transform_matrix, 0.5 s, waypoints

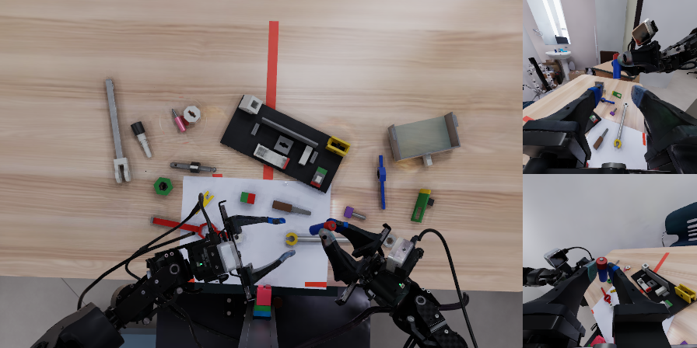R 209 -84 274, 65 75 13, 70 -52 -50, 15. L 190 -21 247, 33 -94 8, -94 -33 0, 45. Camera 222 20 1209, 7 0 -100, 4 -100 0
right matrix: 0.306 0.698 0.647 0.209 -0.412 -0.515 0.751 -0.084 0.858 -0.497 0.130 0.274; gripper: 0.015
left matrix: -0.030 -0.944 0.327 0.190 0.071 -0.329 -0.942 -0.021 0.997 -0.005 0.076 0.247; gripper: 0.045

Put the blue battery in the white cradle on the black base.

right matrix: 0.304 0.699 0.648 0.209 -0.414 -0.515 0.750 -0.084 0.858 -0.496 0.133 0.275; gripper: 0.000
left matrix: -0.026 -0.945 0.326 0.206 0.091 -0.327 -0.941 -0.066 0.995 0.005 0.095 0.251; gripper: 0.026
